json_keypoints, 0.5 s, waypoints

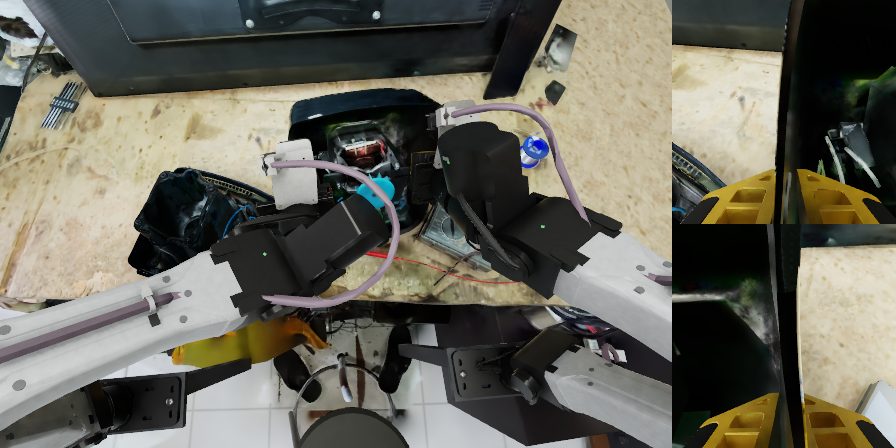R 324 -192 153, 78 7 -62, 7 -100 -3, 6. L 299 8 159, 88 6 -47, 9 -100 4, 6. Camera 75 -26 611, 32 -4 -95, -8 -100 1
{"right": {"points": [229.6, -200.7, 227.5, 322.8, -179.6, 153.8, 324.5, -205.2, 153.1]}, "left": {"points": [193.3, 0.8, 215.3, 300.1, -5.5, 159.5, 297.8, 20.7, 158.3]}}

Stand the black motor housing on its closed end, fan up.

{"right": {"points": [291.3, -186.9, 276.5, 363.4, -168.4, 181.8, 365.5, -188.3, 181.6]}, "left": {"points": [251.1, 19.6, 267.4, 339.1, 16.7, 185.3, 336.6, 36.5, 184.4]}}
